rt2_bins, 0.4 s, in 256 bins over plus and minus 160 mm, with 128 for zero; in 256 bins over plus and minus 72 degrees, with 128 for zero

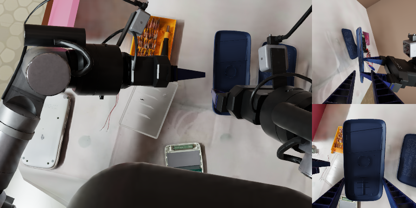R 380 -111 118, 48 41 -77, 26 -91 -33, 80. L 390 -33 157, 29 -89 -35, -27 -43 86, 35. Camera 127 1 852, 27 4 -96, 16 -99 0

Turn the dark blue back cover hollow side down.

0 127 126 132 130 126 130 84 129 123 126 127 129 128 171
